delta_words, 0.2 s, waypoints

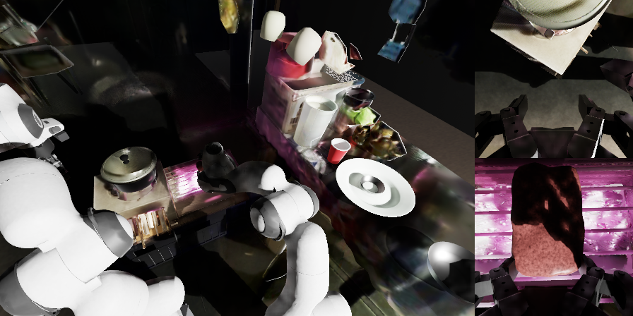R -131 929 776, -15 94 31, 91 0 42, 72. L -623 604 509, 0 100 0, 84 0 -55, 64. Camera 1114, 2 71 71, 100 -3 0

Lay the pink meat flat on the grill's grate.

R right 4 up 3 away 2 tipaway 0 close 40 L right 0 tipaway 0 close 1
